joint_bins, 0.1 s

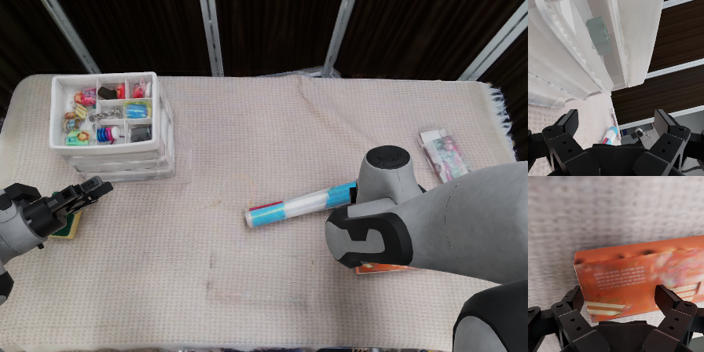R joints 23 10 -19 -157 -10 146 -34, 300 -261 25, -34 -18 -93, 6 -98 16, 80. L joints 28 34 20 -138 -83 78 52, 414 343 124, 59 -81 0, -21 -15 97, 85. Camera 157 9 869, 36 -2 -93, 3 -100 3

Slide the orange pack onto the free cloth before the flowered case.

125 129 124 129 125 129 124 239 128 128 128 128 128 128 128 255
